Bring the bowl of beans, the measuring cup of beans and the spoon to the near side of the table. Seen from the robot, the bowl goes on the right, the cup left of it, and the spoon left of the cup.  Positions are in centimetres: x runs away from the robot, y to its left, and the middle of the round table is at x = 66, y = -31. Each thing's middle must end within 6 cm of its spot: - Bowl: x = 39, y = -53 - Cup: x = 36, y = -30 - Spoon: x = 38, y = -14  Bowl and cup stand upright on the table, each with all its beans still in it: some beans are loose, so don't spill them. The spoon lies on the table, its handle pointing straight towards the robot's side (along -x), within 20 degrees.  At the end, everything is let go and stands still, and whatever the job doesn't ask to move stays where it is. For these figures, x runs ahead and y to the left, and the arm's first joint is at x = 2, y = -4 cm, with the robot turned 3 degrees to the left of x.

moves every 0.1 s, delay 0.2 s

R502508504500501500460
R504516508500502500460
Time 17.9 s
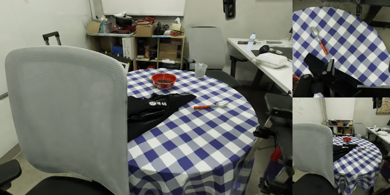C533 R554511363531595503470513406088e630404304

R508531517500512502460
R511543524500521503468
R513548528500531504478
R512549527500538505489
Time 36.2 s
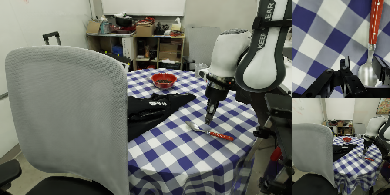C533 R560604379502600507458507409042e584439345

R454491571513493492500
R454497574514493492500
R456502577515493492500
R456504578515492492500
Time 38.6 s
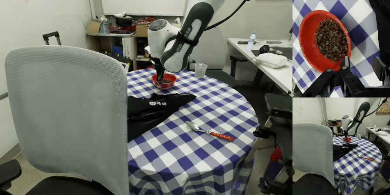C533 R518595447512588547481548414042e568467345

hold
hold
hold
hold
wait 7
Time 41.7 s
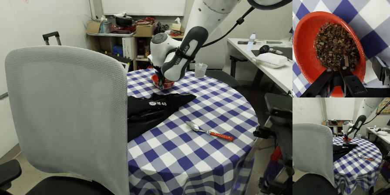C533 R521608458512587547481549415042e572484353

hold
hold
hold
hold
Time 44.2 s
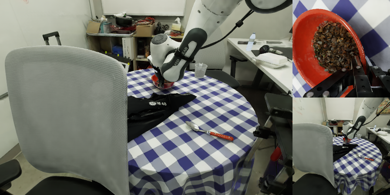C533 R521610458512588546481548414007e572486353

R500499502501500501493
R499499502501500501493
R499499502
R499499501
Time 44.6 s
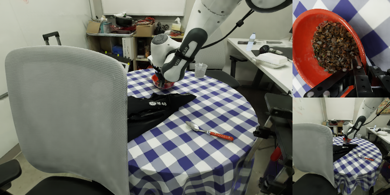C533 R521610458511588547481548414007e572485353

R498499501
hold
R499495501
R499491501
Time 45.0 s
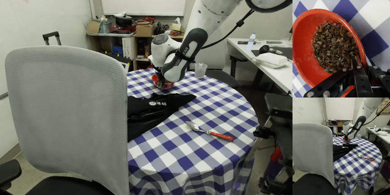C533 R521609459511588547481548415007e572485353

R500483501
R501476500
R501472499
R502470498
R503475497
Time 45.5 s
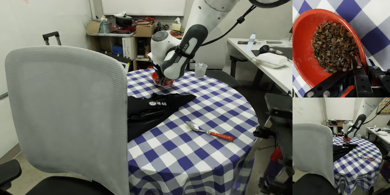C533 R520604460510587548480549415007e572482353

R504480496
R504488496499499497493
R504494496499498497493
R504498497499498497493
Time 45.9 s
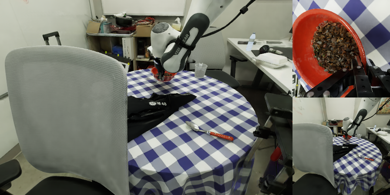C533 R520598459510587548478549416007e571476352

R504500498499498497493
R503499499499498497493
R502499500499498497493
R502498500499498498493
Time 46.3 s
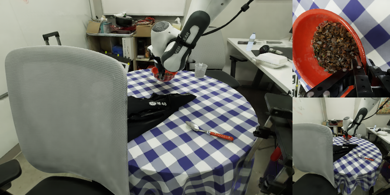C533 R520597459510587547478549415007e571475352

R502498500
hold
hold
hold
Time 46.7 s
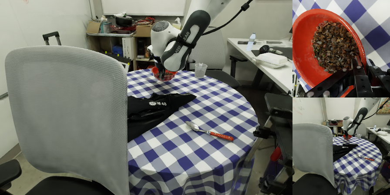C533 R521597459511587548481549415007e571474352

hold
hold
hold
hold
hold
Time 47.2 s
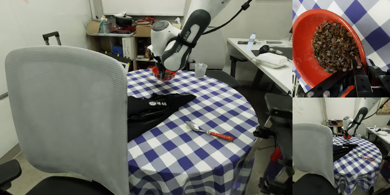C533 R521597459511587547481548415007e571474352

hold
hold
hold
R506500499
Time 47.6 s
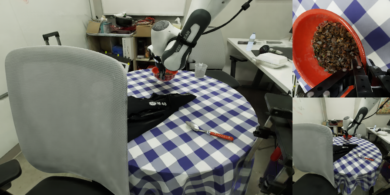C533 R521597459511588547481548414007e572474352

R513500498
R528500494500503500493
R539498491501506500493
R556496487501511501493
R567494484502516501493
R576492480502520501493
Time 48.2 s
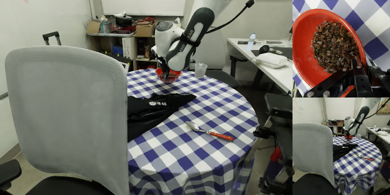C533 R528598457513588545479547414007e572471352

R580491478503522501493
R581491476503524501493
R582491476503524501493
R581493477503525502493
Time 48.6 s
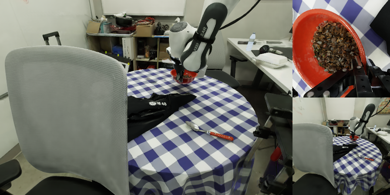C533 R554598452523588541463547420007e574463350

R580494478503525502493
R577499480503524502493
R572502483504523502493
R559509488504518503493
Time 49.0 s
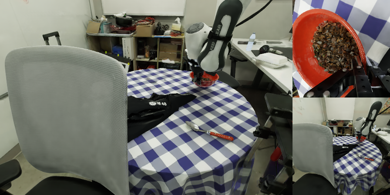C533 R579599445533588534447547430007e575458350

R547514493505514503493
R530516500505510503493
R518518506505507502493
R508516511505505502493
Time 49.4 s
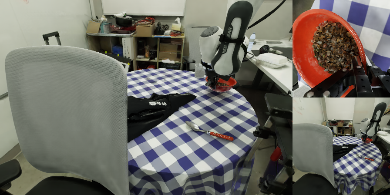C533 R594604438537588529437547438007e576457351

R502515513505504502493
R500511515505503502493
R499509516505503502493
R499506517505503502493
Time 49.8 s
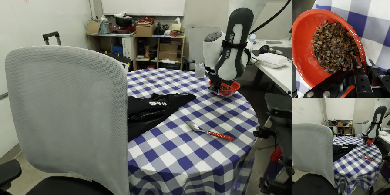C533 R597608437538588529437547438007e576460352

R500504516505503502493
R500503516505503502493
R500502516505503502493
R500502516505503502493
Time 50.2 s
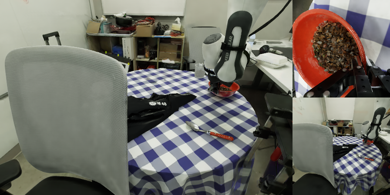C533 R596609437537588529437547438007e575461352

R500502516505503502493
R501502514504503501493
R503501511503502500493
R503500507
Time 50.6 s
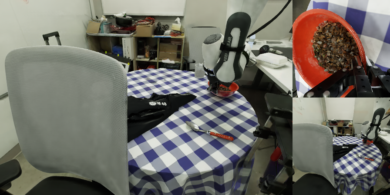C533 R596609439536588530435547441007e575462352

R501499503
hold
R500498499
R500498498
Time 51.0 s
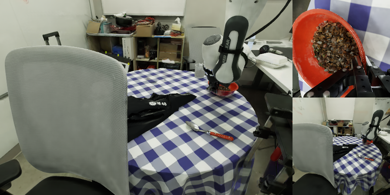C533 R596610442537588531434548443007e575464353

R500498498
R500498498
R500498498
R500498498
R500498498
R501499497
R501499497
R501499497
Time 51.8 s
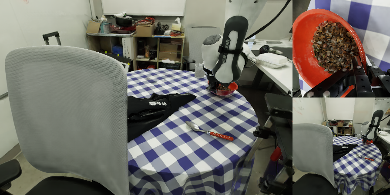C533 R596610442537587532434549442007e575464352

R501499498
hold
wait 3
R499499499500500500535
R499499499500500500535
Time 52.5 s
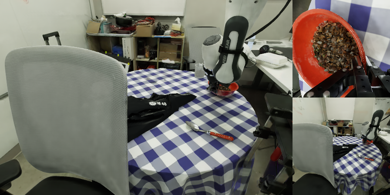C533 R597610441537587532434549442007e575464352

R500499499500500500533
R500501499499500500523
R500502498499500500514
R500503499
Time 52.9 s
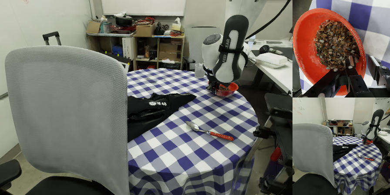C533 R596609441537587532434549443038e574464352

R500503499
R500502499
R500502499
R500502500
R499502500
R499502500
hold
R497494499
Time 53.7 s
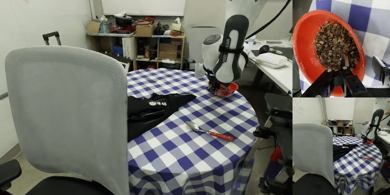C533 R596609441537587531434549443042e574464352

R494485496
R487472501500501501500
R482460506500501502500
R479457529502507509500
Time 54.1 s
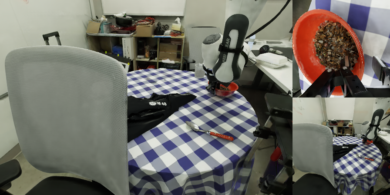C533 R596608441537587531434549443042e575462352

R480459551503511515500
R482468571505516520500
R486476585507518523500
R487483591509519523500
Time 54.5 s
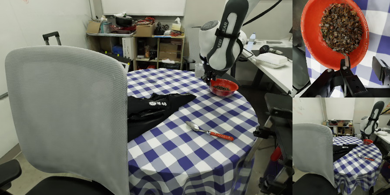C533 R589597449531590531426544449042e580455353

R485489592511519523500
R482495590512519521500
R480501590513519520500
R480507581512516516500
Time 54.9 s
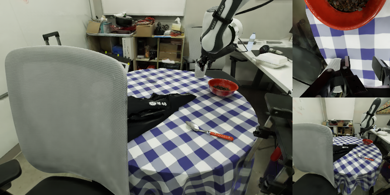C533 R586586478514592536407525472042e594458365

R480510573511513513500
R483513557508509508500
R484513544505505505500
R486514528503503503500
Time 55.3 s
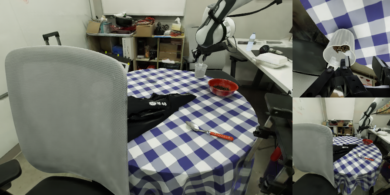C533 R583583499507590544402513488042e599468372

R488513517502501502500
R490513509
R492512505
R493512502
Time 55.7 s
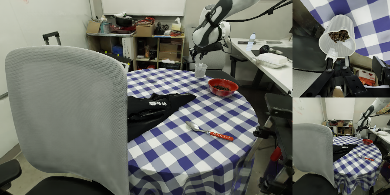C533 R581584506506589546401511490042e601476374

R494511501
R495510500
R496507500
R498503501
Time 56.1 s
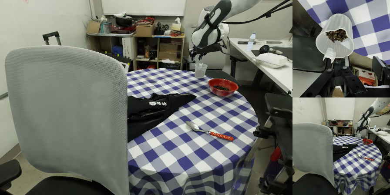C533 R580586506505589546401511491042e601479375

hold
hold
R501498500
R502499499
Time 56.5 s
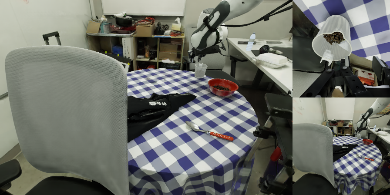C533 R579587507505589546401510491042e601481375

R502499499
R502499499
R502500499
R502499499
R502499499
R501500498
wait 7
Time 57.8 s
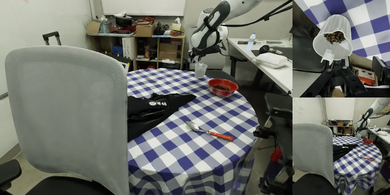C533 R579587507505589546401511491042e601481375

R500498500
R500498500
R501498500
hold
hold
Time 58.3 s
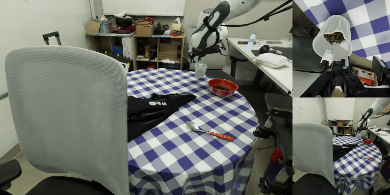C533 R579587506505589546401511491042e601481375

hold
hold
hold
hold
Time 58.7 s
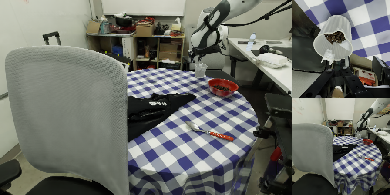C533 R580587506505589546401511491042e601480375

R505500501500502501500
R511501501500504501500
R521502501500511504500
R529502501501518506500
R536503502501525509500
R540504502502529510500
R540507502503531511500
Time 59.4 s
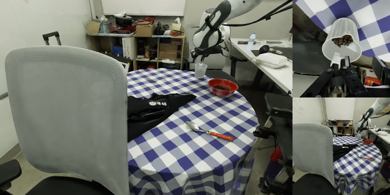C533 R586587507508589545400507503042e601480375

R540510501503532511500
R530519502503529509500
R521529503504526508500
R508535503503517505500
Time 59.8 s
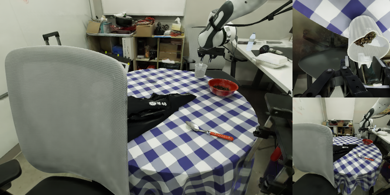C533 R600588507513589544408495538042e602480375

R498537505502509502500
R493533507502503501500
R492527508
R493521509
